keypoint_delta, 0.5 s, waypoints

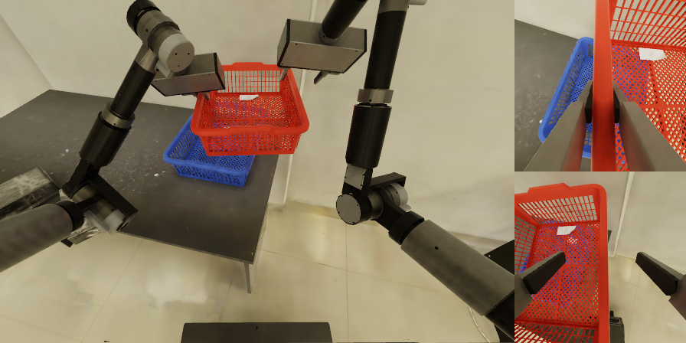R 109 263 552, -12 78 61, 99 12 4, 82. L -149 328 571, 6 78 62, 99 -11 4, 14. Base. Camera 1290, 0 75 67, 100 0 0

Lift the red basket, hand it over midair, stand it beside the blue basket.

R500474500495499500504500500 L500501500487501499515498500 B500500500
